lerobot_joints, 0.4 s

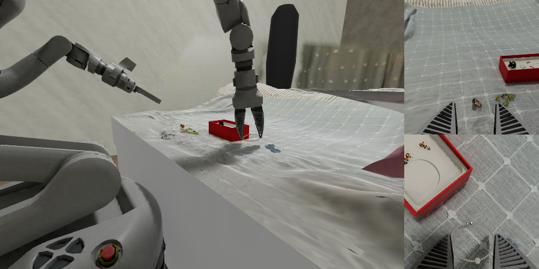R joints 43 -16 -120 -51 83 -55 17, 668 -164 41, 23 2 -97, 70 -70 15, 60. L joints 81 10 -14 -160 -12 71 -11, 458 238 156, 83 -14 -53, -18 -98 -2, 53. Camera 119 -655 221, 54 81 -24, 83 -56 0
{"right_j1.pos": 42.6, "right_j2.pos": -15.9, "right_j3.pos": -120.0, "right_j4.pos": -51.2, "right_j5.pos": 83.2, "right_j6.pos": -55.4, "right_j7.pos": 17.4, "right_grip.pos": 50, "left_j1.pos": 81.3, "left_j2.pos": 10.1, "left_j3.pos": -14.0, "left_j4.pos": -160.3, "left_j5.pos": -11.6, "left_j6.pos": 71.0, "left_j7.pos": -11.0, "left_grip.pos": 44}

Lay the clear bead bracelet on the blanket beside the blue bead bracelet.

{"right_j1.pos": 40.2, "right_j2.pos": -13.6, "right_j3.pos": -120.7, "right_j4.pos": -46.5, "right_j5.pos": 81.6, "right_j6.pos": -53.4, "right_j7.pos": 19.8, "right_grip.pos": 48, "left_j1.pos": 66.9, "left_j2.pos": 16.7, "left_j3.pos": -10.9, "left_j4.pos": -151.4, "left_j5.pos": -19.4, "left_j6.pos": 79.4, "left_j7.pos": -7.9, "left_grip.pos": 45}
